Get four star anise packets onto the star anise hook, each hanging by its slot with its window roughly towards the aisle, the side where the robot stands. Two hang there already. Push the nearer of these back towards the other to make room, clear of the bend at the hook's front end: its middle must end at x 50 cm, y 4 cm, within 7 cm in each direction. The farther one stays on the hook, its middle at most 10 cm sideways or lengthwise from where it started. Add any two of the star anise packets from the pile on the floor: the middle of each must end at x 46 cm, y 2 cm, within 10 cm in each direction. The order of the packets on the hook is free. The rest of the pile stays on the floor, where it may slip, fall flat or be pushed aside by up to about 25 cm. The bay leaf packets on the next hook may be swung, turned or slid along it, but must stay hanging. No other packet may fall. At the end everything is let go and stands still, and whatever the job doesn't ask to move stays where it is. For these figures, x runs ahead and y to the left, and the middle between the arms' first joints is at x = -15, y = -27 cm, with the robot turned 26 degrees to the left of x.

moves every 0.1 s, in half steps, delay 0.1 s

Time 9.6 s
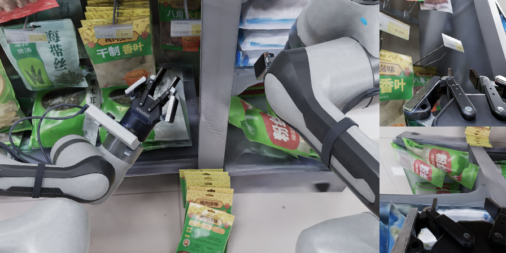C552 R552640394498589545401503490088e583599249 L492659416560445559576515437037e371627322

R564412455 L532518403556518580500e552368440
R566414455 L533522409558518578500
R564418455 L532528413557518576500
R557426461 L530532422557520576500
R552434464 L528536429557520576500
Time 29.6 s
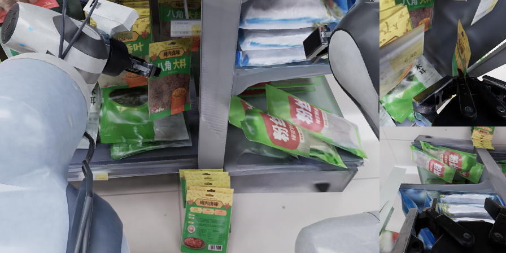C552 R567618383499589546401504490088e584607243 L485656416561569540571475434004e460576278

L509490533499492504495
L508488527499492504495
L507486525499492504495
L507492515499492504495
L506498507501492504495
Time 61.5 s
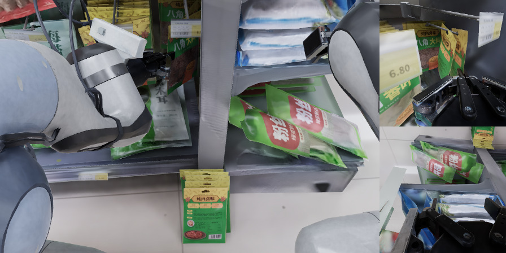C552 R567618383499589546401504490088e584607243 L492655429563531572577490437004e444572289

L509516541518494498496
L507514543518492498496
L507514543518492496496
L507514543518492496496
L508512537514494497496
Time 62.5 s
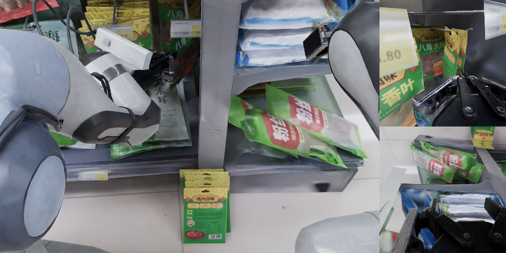C552 R567618383499589546401504490088e584607243 L493658434560520578580497440004e446571296

L505504523
L504506520
L503504514
L499502506
L500500500
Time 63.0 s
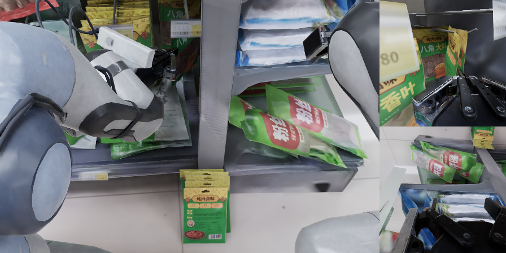C552 R567618383499589546401504490088e584607243 L494659437559519579581498441004e447571299

L499498496
L499496494
L501496494
L501496494
L499496494
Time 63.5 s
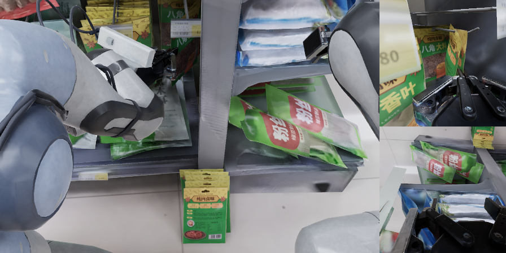C552 R567618383499589546401504490088e584607243 L494659438558519579581498441004e447571300

L499496494
L499496494
L499496494
L499496494
L499496494
L499496494
L499498494
L499500494
L499502494
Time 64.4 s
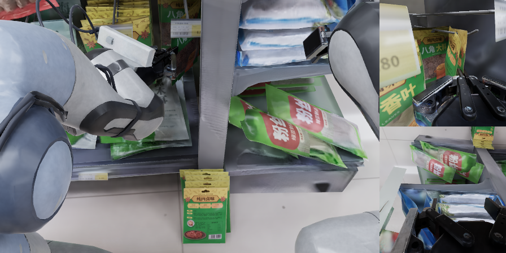C552 R567618383499589546401504490088e584607243 L494658438558518579581498441004e447571300

L499504496
L500504498
hold
hold
hold
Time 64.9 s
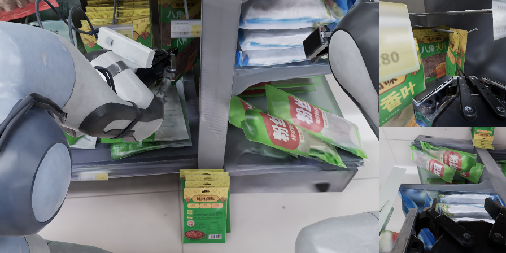C552 R567618383499589546401504490088e584607243 L494659437558519579581498441004e447571299

hold
hold
L492498490500500500522
L483496479500500500522
L472492465500500500522
L462488455500500500512
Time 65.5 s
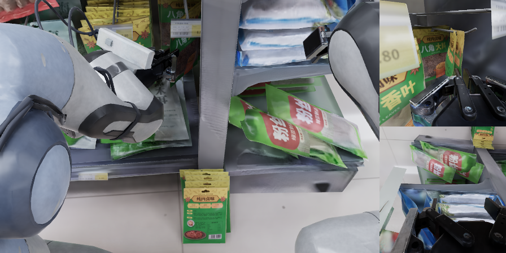C552 R567618383499589546401504490088e584607243 L493659436558519579581498441019e446571298

L476486448497504507500
L494484444495508515500
L518484451493510522500
L541484461491510524500
L553490482492510518500
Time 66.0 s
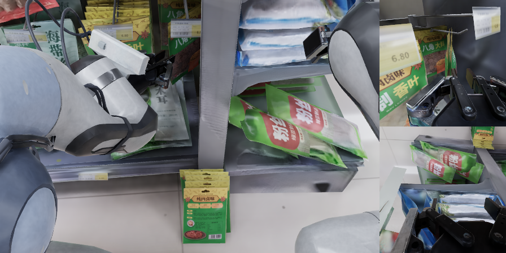C552 R567618383499589546401504490088e584607243 L491656429557523579580504440026e445572288

L557494506492508512500
L542498534493504506500
L526504556495502503500
L516512572492502502500
L510518584492500502500
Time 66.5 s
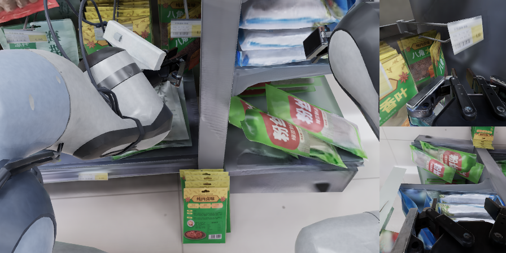C552 R567618383499589546401504490088e584607243 L497653427559526577578508438026e445572285

L503522589492500502500
L497522591493500504500
L492522586493502504500
L491522580495502503500
L493520561495502503500
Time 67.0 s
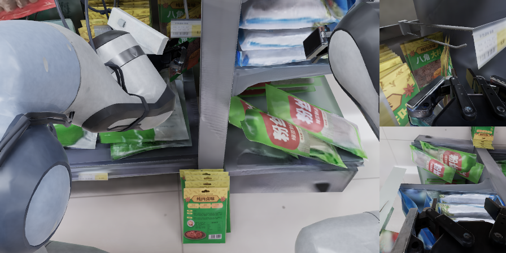C552 R567618383499589546401504490088e584607243 L498653438558527577578508438026e447571296

L497520544494502501500
L491520508494504501500
L483522477494504501500
L474522448494504501500
L467522423
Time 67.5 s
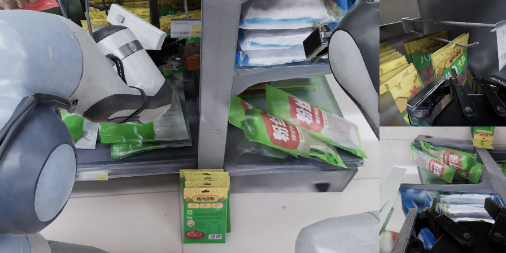C552 R567618383499589546401504490088e584607243 L497654442558528577578508438026e448571300

L470512417
L472504418
L483498440
L492496463
L498498482
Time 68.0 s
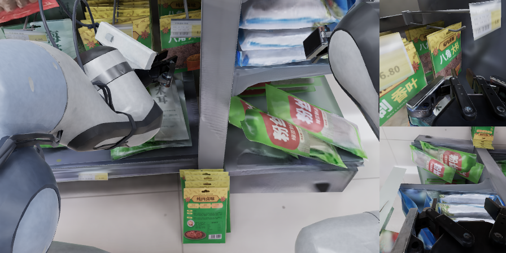C552 R567618383499589546401504490088e584607243 L491657429557529577579508439026e445572289

L500500492
L502504498
hold
L504502501
L504502501
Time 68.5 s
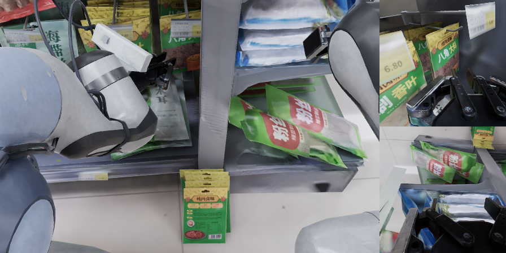C552 R567618383499589546401504490088e584607243 L491657428559529576578506437026e445572287

L504502501
hold
hold
hold
hold
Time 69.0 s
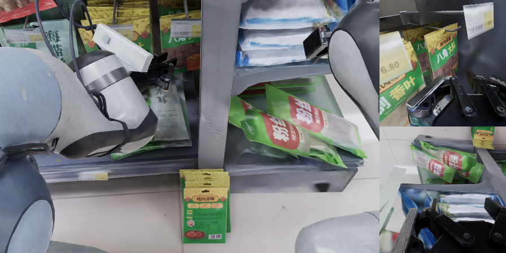C552 R567618383499589546401504490088e584607243 L491657427559529575577506437026e445572287

hold
hold
hold
hold
hold
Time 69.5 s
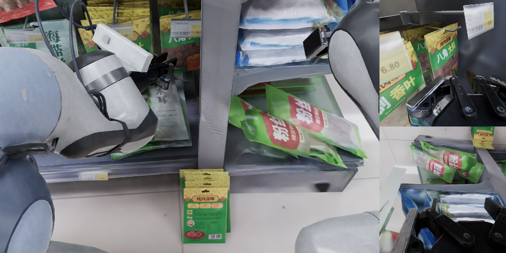C552 R567618383499589546401504490088e584607243 L491657427559529575577506437026e445572287

hold
hold
hold
hold
hold
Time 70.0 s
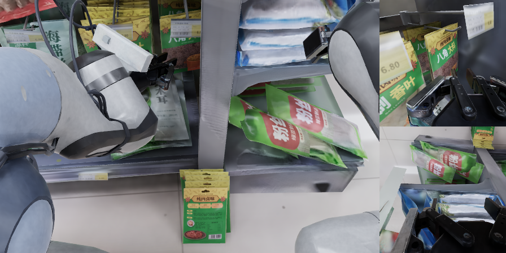C552 R567618383499589546401504490088e584607243 L491657427559529575577506437026e445572287

hold
hold
hold
hold
hold
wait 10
done
